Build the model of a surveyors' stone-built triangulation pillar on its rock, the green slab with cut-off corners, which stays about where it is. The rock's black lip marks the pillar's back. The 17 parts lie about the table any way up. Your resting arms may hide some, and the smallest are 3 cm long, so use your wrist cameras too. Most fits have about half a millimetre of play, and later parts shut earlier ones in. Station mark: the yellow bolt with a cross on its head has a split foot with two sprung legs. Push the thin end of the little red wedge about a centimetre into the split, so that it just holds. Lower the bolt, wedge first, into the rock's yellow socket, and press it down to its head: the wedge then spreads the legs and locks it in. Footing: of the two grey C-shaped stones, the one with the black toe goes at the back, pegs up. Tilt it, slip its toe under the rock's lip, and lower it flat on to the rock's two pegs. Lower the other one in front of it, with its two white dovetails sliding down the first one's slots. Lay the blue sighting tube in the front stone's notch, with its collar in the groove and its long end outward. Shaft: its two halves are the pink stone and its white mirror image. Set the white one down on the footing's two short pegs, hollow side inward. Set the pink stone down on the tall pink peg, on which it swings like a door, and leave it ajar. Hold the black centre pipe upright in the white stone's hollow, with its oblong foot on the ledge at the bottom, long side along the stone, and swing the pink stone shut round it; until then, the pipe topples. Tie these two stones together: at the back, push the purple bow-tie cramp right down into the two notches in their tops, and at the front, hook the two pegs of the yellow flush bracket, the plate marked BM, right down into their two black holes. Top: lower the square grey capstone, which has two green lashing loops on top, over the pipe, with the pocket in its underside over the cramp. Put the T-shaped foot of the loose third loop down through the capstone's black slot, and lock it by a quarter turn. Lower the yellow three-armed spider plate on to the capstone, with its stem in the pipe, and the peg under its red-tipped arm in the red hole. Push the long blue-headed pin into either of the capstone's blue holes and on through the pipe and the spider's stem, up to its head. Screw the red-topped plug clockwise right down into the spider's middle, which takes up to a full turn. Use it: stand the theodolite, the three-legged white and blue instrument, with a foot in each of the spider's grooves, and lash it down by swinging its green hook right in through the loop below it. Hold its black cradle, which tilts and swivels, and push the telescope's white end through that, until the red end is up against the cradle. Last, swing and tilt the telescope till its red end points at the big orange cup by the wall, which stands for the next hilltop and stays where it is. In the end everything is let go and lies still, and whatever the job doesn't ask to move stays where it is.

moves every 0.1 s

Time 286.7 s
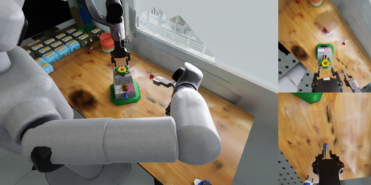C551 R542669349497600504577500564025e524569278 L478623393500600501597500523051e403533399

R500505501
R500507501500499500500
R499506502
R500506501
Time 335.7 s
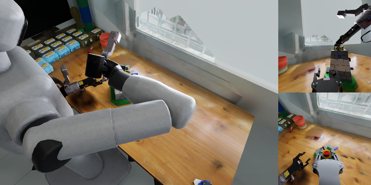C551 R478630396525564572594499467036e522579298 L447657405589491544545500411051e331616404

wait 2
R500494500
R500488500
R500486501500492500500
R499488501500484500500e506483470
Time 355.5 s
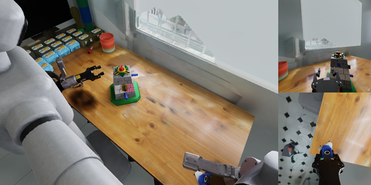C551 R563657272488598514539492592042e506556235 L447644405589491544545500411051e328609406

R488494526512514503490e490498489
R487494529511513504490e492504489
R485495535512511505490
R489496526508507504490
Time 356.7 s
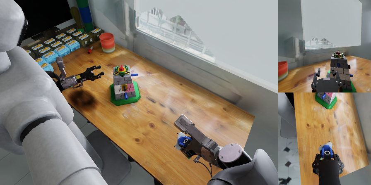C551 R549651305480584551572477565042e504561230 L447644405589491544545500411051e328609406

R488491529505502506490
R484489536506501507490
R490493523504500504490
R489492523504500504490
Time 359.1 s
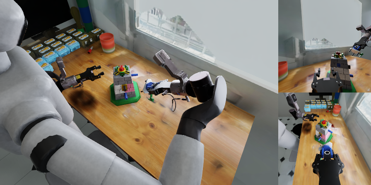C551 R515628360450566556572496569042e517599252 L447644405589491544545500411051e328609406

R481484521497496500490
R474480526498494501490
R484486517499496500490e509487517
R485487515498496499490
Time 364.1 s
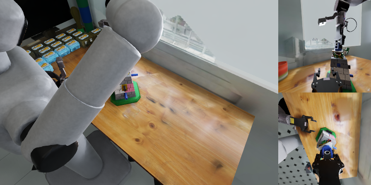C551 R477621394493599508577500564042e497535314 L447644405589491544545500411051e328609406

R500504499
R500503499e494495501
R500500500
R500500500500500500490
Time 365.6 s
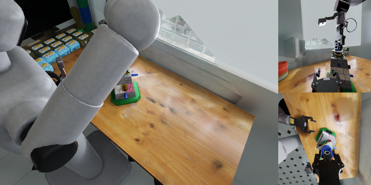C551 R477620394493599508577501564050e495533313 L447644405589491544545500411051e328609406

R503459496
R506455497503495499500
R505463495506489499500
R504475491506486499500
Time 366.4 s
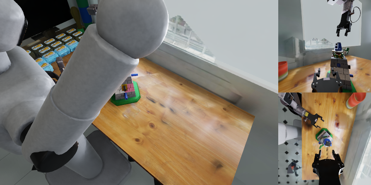C551 R479601388488597519551489586050e497526298 L447644405589491544545500411051e328609406

R501496490506484500500
R502500490506484500500
R502502490506484500500
R502506490506484500500
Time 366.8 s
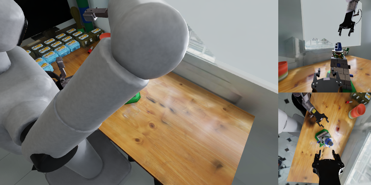C551 R480601385483596524529481594050e502528290 L447644405589491544545500411051e328609406

R502508490506484501500
R502512490506484501500
R503515490506485500500
R502519489506484500500
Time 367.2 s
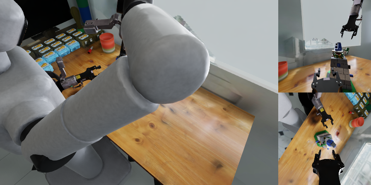C551 R481606381477593529506472596050e507532284 L447644405589491544545500411051e328609406

R502519490505485501500
R502514493503491501500
R501512496502495500500
R501512497502495500500
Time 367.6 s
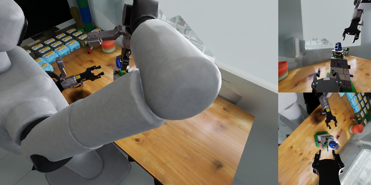C551 R481611379473591530493467594050e510536281 L447644405589491544545500411051e328609406

R501512496501495501500
R501510497501496500500
R501508497501497500500
R500508497501497500500
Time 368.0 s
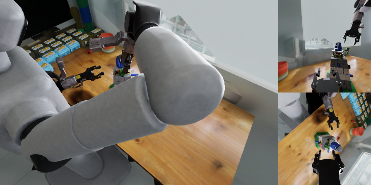C551 R482614378471591530487465593050e512538281 L447644405589491544545500411051e328609406

R501508498501497500500
R500508497501497500500e507510498
R501505498e506508498
R499502499
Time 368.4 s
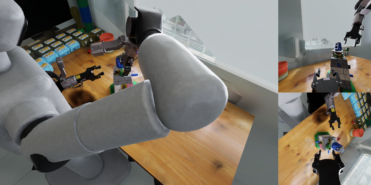C551 R482617377470590531485464592050e513540280 L447644405589491544545500411051e328609406

hold
hold
R499503501500500500477
R498505502500500501477
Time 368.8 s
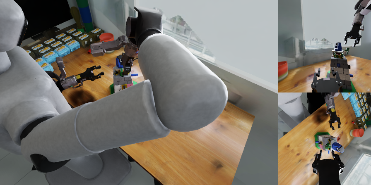C551 R481617377470590531485464592038e514541280 L447644405589491544545500411051e328609406

R497507503500500501484
R497507503
R498506503
R499506503
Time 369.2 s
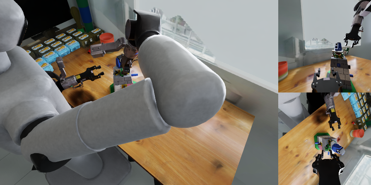C551 R480619378469590531485463592028e514541282 L447644405589491544545500411051e328609406

R499507503
R499505502
R499505501
R499507502
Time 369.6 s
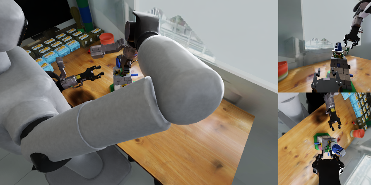C551 R480621379469590531485463592028e514541283 L447644405589491544545500411051e328609406

R499506501
R499506501
R499507502
R499506501
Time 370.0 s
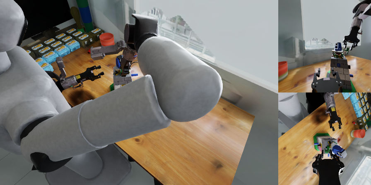C551 R479623380469590531485463592028e514542284 L447644405589491544545500411051e328609406

R499506501
R498507502
R499506501
R500503500
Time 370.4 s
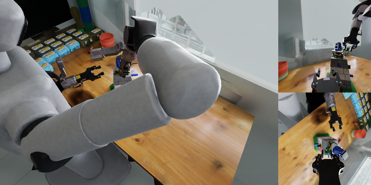C551 R478625380469590531485463592028e514542285 L447644405589491544545500411051e328609406

hold
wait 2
R500501500500501500494
R500501500500501500494
R500500500499500500487
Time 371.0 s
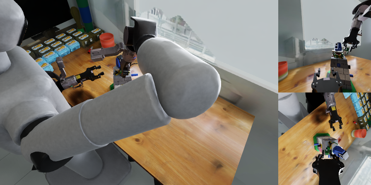C551 R478626381469590531486464592022e514542286 L447644405589491544545500411051e328609406

R500500500500500500487
R500500500500500500488
R500500499500500500491
R500500499500500500495
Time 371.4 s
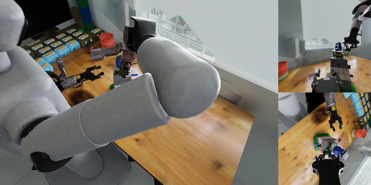C551 R478626381469590531485464592014e514542286 L447644405589491544545500411051e328609406

R500500500500500500495
R500500500500500500495
R500500499500500500504
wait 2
R500502499506500501500
R500504499513500502500
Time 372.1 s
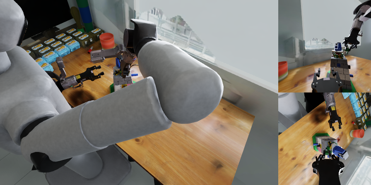C551 R479626381469588536485458589014e515544282 L447644405589491544545500411051e328609406

R500505498516500503500
R500505498516501503500
R500505498515501504500e511529469
R500505498515501504500e510532470
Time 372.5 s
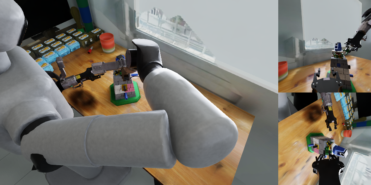C551 R479627381466576556487437577014e519552270 L447644405589491544545500411051e328609406

R499505498515501504500
R500505498515500503500
R500505499516500503500
R500505499516501504500e502529478
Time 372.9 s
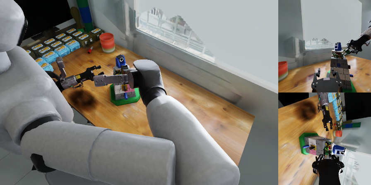C551 R479629381463559572489421560014e521562261 L447644405589491544545500411051e328609406

R500506499515501504500e501529481
R500505500515501504500
R500505500515500504500
R500506500515500504500
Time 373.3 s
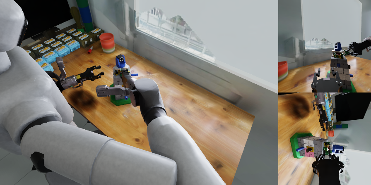C551 R478630381461539583493408539014e521571256 L447644405589491544545500411051e328609406

R500507500514501503500
R500507501514501503500e501521500
R500506502515500503500e502523503
R500506502515500504500
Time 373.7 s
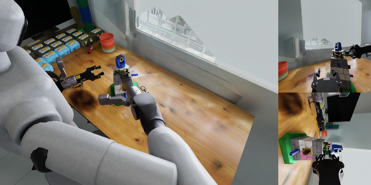C551 R478631382460518590496402518014e522578257 L447644405589491544545500411051e328609406

R500506502512500503500
R500506502510501502500
R500505502508501502500
R500504502508500502500
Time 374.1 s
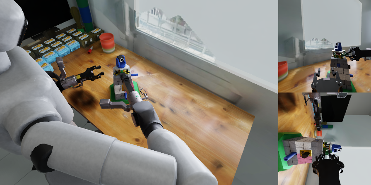C551 R478632383460502592500400502014e523583261 L447644405589491544545500411051e328609406

R500504502507500501500
R500503502507500501500
R500503501504500500500
R500502501
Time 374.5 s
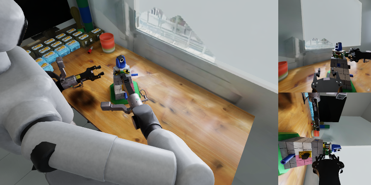C551 R478633383460495592501400494014e523586264 L447644405589491544545500411051e328609406

hold
hold
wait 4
R500501501499500500514 L492501514498495502488
L484502527496491503488
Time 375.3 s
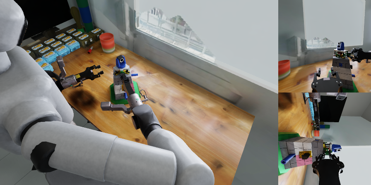C551 R478633383460495592501400495020e523586263 L445645409587494549549499413045e327607406

L482501531496490503491
R505501490500500500495 L482502530495490503500
R510501478500500500493 L482503531495489503500
R514500473500500500494 L483503530496489502500
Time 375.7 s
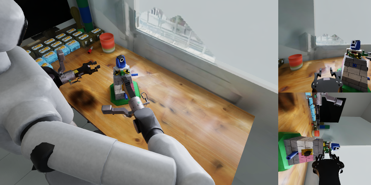C551 R480633377459495591501400495020e522585259 L437647422579502562562496422039e325602407

R509500485 L483504530496490502500
R504499496 L483506531496490503500
Re498503495 L483505531497490503500
Re498503495 L483506530497490503500e495495497
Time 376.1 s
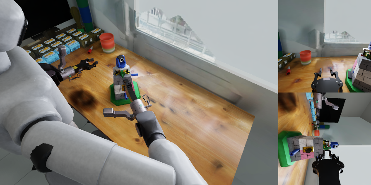C551 R482633375459495591501400495019e521585256 L430650434569510572573494432039e323598407

L482508532496490503500e495496497
L482510530496490503500
L482510530496490503500
L482510531496490503500
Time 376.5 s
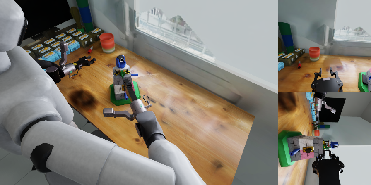C551 R482633375460495591501400495019e521585255 L422655446557518580582492444039e322597407

L483509531497490503500
L483510530497490503500
L483511531497490503500
L484511530497490503500
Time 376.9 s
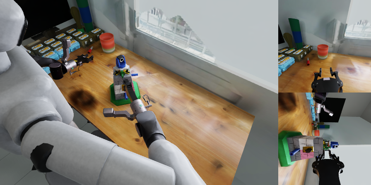C551 R482633375460495591501400495019e521585255 L415660458543525587590494457039e323596407

L485511529496491503500
L485512530496490503500
L484512530497490503500
L485513529497491503500
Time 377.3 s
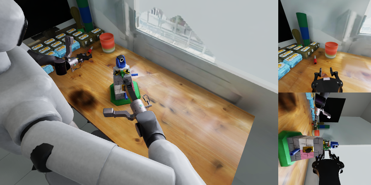C551 R482633375460495591501400495019e521585255 L408665469529532590595496470039e324598408

L485514529496491503500
L486513527497491502500
L492507517498495501500e502510497
L494507513498496501500e501510497
